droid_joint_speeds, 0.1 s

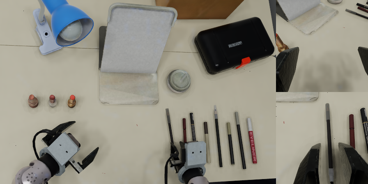R joints 5 -6 8 -48 21 69 -20, 253 -105 40, 78 10 -61, 12 -99 -1, 24. L joints 0 43 11 -24 -26 31 -49, 265 153 91, 61 -68 -40, -74 -67 1, 82. Camera 142 206 874, 29 -23 -93, -2 -97 23

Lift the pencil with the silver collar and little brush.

[0.05, -0.05, 0.13, 0.46, -0.13, -0.54, 0.10, 0.70, 0.00, 0.00, 0.00, 0.00, 0.00, 0.00, 0.00, 0.00]
